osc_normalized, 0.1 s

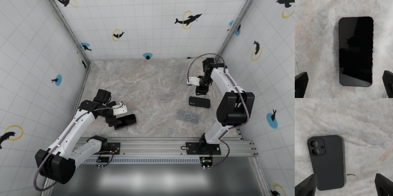R 357 -310 116, 14 5 -99, 96 -24 13, 69. L 177 210 116, 19 -32 -93, -96 -28 -10, 92. Camera -120 2 852, 49 3 -87, 0 -100 -4

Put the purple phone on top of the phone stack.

done
